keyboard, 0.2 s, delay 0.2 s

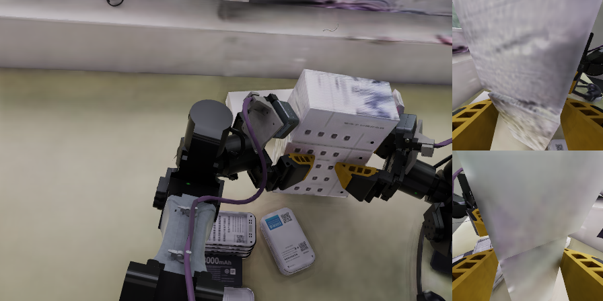R 320 711 390, -90 8 43, 44 15 89, 78. L 225 697 392, 92 13 38, 40 -14 -91, 75. Camera 847, 15 88 46, 99 -16 0

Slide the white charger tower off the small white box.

R> d1 f16 x40 L> f18 w1 x41
